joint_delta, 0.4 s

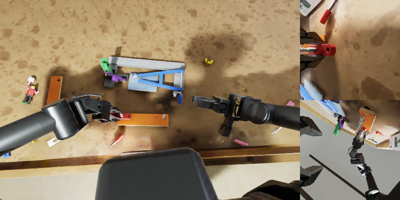R joints 86 -108 -31 -103 59 7 -69, 335 -208 180, 22 97 13, -50 0 86, 71. L joints -66 59 -95 -118 -151 -32 40, 346 129 45, -6 -50 -86, 99 -13 0, 26. Camera 146 -2 848, 30 -4 -95, -11 -99 0

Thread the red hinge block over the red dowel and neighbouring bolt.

R500500500500500500500501 L500500500500500499500513
